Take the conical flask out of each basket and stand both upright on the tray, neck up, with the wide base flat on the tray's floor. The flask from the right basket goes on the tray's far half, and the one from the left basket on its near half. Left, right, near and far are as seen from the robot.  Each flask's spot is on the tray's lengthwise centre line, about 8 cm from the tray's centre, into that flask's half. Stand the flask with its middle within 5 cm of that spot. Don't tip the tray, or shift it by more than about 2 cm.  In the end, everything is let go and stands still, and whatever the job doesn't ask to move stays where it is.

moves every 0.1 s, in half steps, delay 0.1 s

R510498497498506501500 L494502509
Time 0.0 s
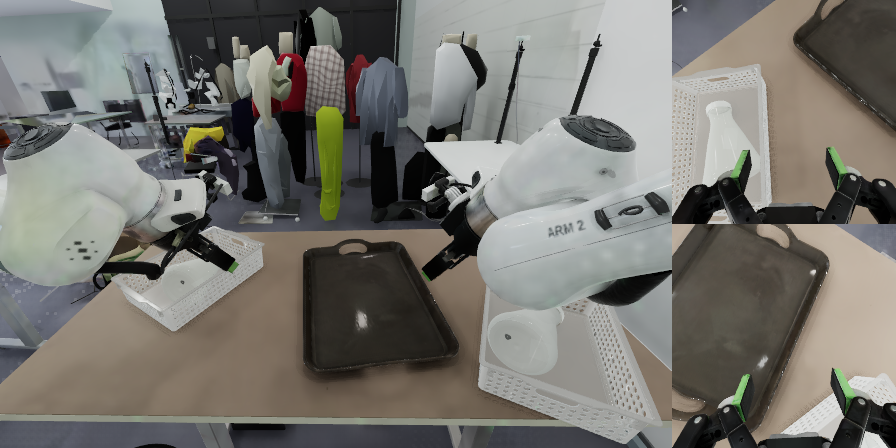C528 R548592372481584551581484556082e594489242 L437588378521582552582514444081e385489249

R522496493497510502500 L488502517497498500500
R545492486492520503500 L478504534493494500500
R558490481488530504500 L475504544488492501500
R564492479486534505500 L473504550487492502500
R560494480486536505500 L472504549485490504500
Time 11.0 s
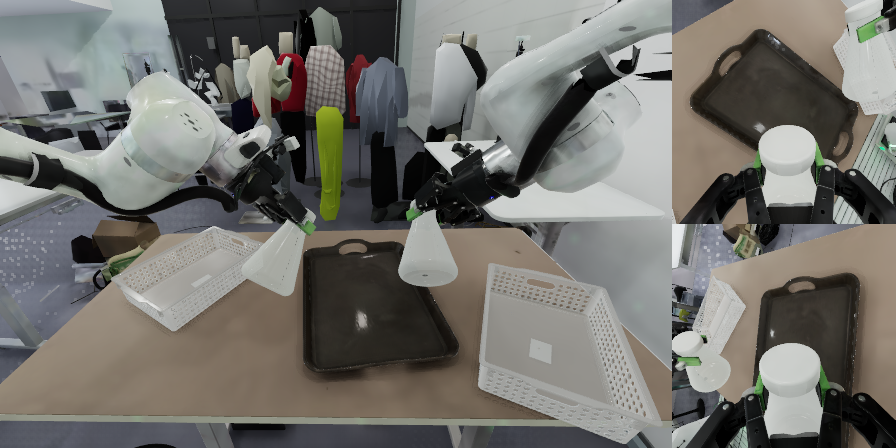C528 R537575390437568538577557529049e590489257 L482575383562578513558466426048e396491271

R445504534530478510490 L564502465519514478490
R451500532530478510490 L554498472519514478490
R452498529528478511490 L552496473519514478490
R454502525527476510490 L551500474519514478490
R455506526527476510490 L551504474518514477490
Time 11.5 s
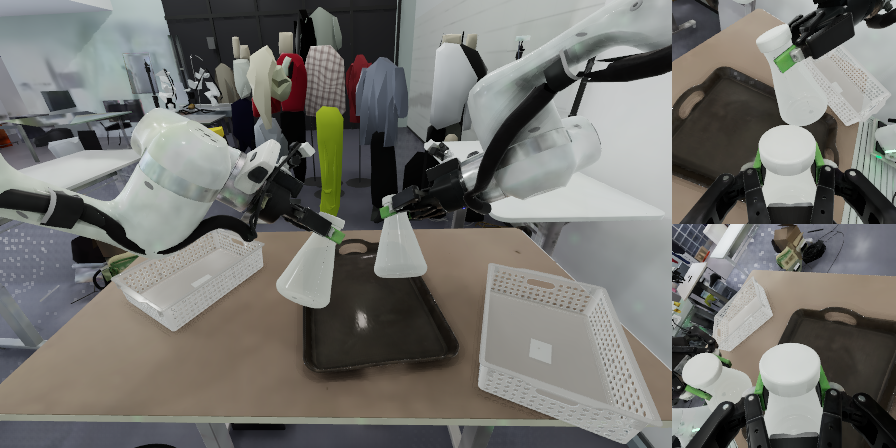C528 R524575397423551538563551559049e588491268 L498575374577562515541470414048e397491270

R456506525528478511490 L546504481518514477490
R461506524530478510490 L544504479519514478490
R466510521530478510490 L542506479517514480490
R467510520528476511490 L539508478517514480490
R470514520528478511490 L534512482519516478490
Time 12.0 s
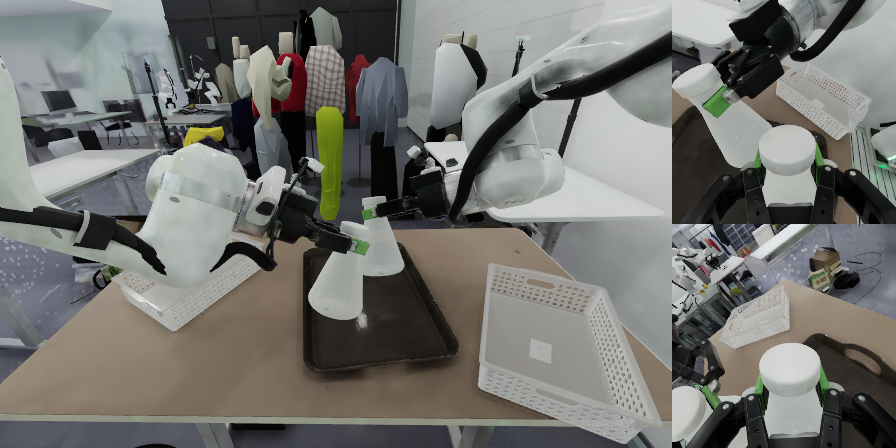C528 R513576401411534531543536583049e586494280 L510576369589543512524478405048e400492273

R472516519527478510490 L531512484519514478490
R475516514527478510490 L526516488516514478490
R480518513527476510490 L523516488517514480490
R487520512528476511490 L518518491517516480490
R489520508526478508490 L514516495516514481490
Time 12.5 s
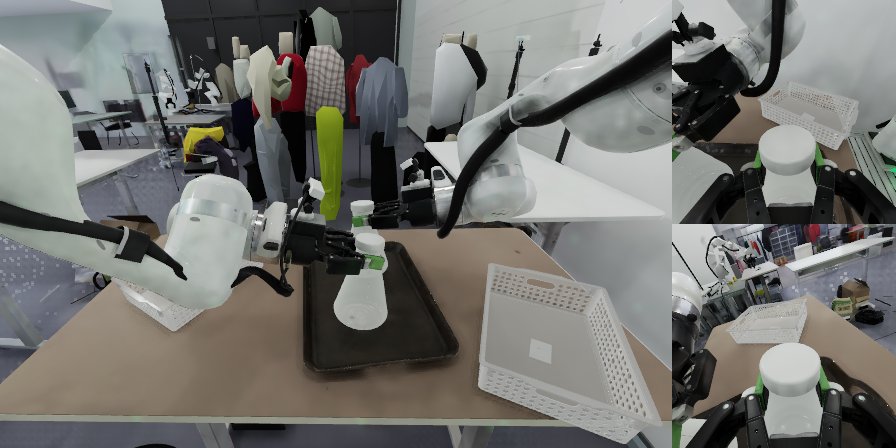C528 R507580404404519518521515597049e584500293 L517579364597524505507491401048e403494280

R494514505515486504490 L507510500510508487490
R495510504510490503490 L506510498506504491490
R496510501510490503490 L506508495507504492490
R497516502508492504490 L506512495505506494490
R498516504504496502490 L502514499
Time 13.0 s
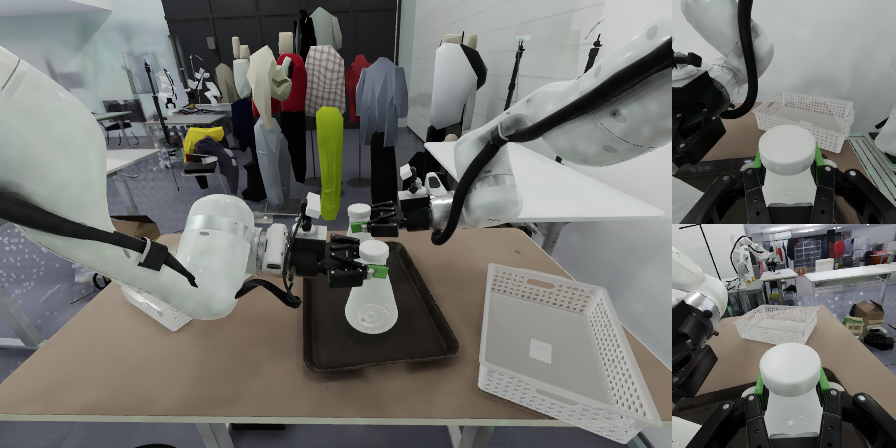C528 R505583405401513509509502600049e584506300 L519582363599513500500499400048e405497286

R497512502 L502510499
R498510501 L500510497
R500512503 L502510499
R500508503 L502504499
R500504503
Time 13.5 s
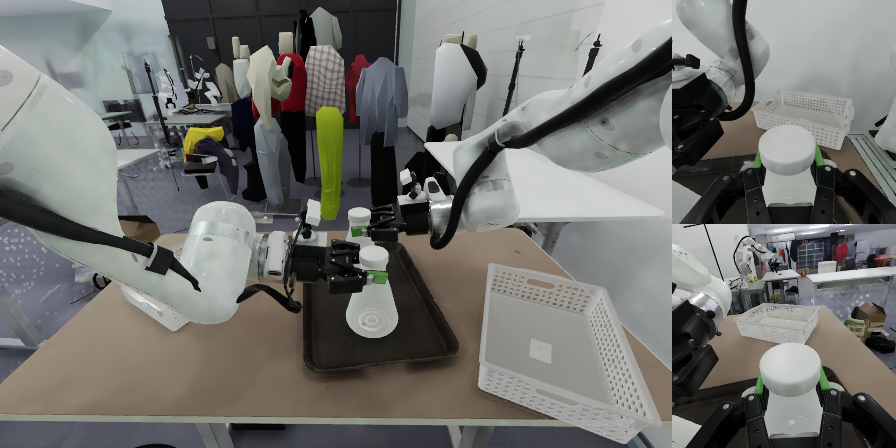C528 R505585405401512508508500600049e584507303 L520585363599513499499499400048e406498288

R498504501
R498504501
R498504501
hold
hold
hold
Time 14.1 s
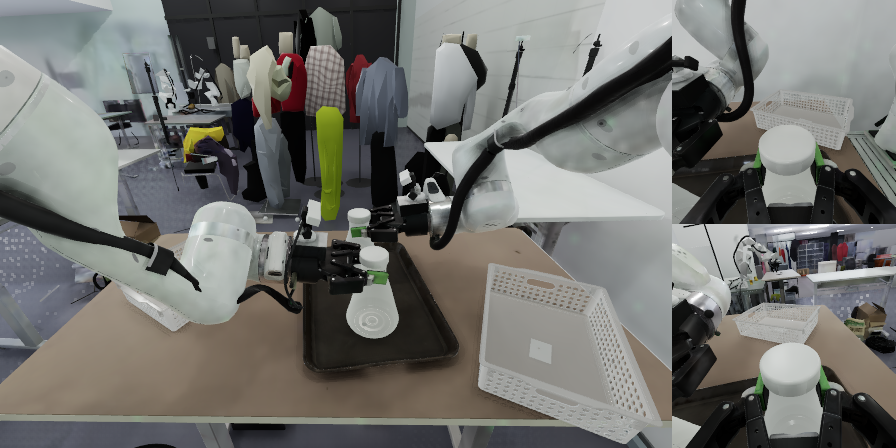C528 R505585405401512508508500600049e584508303 L520585363599513499499499400048e406498289

hold
R500506500 L500506500
R500512500 L500512500
R500512500 L500512500
R500510500 L500510500
R500510500 L500510500
R500510500 L500510500
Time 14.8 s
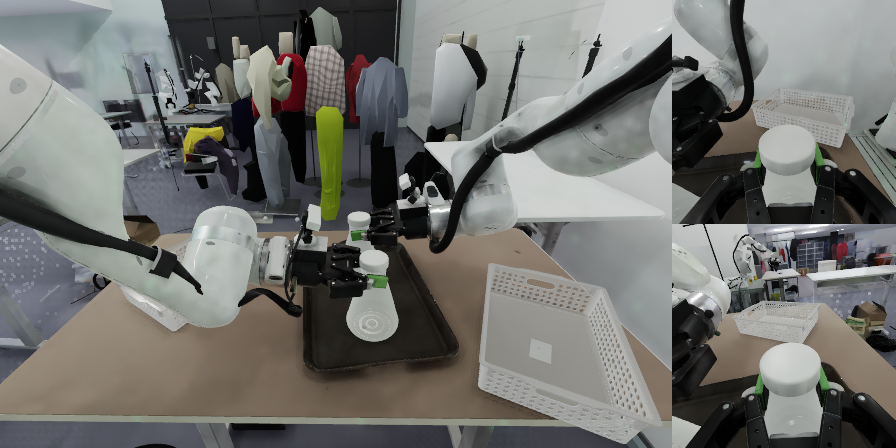C528 R505588405401513508508501600049e584508304 L520587363599513499499499400048e407499290

R500512500 L500512500
R500500500 L500500500
hold
hold
hold
hold
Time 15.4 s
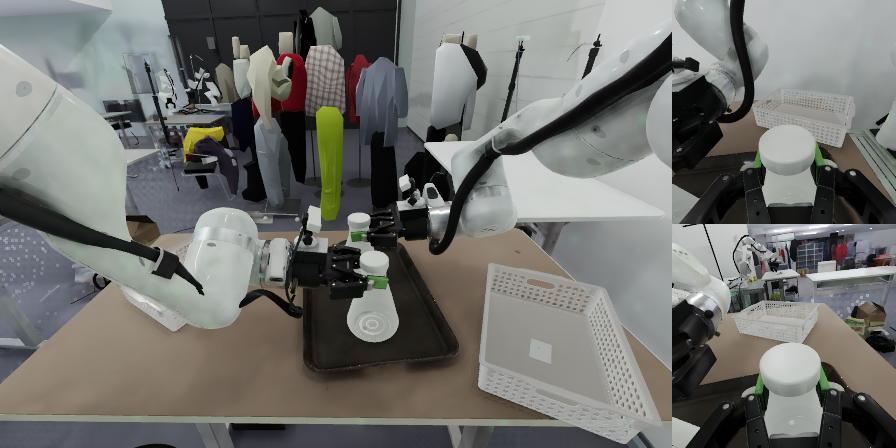C528 R505588405401512508508500600049e584509304 L520588364599512499499500400048e407499290

R500500500500500500533 L499500498500500500534
R502500499500500500533 L499500498500500500534
R513490498500500500533 L487490500500500500534
R525482496500500500526 L474482499500500500527
R538472494500500500517 L462472499500500500518
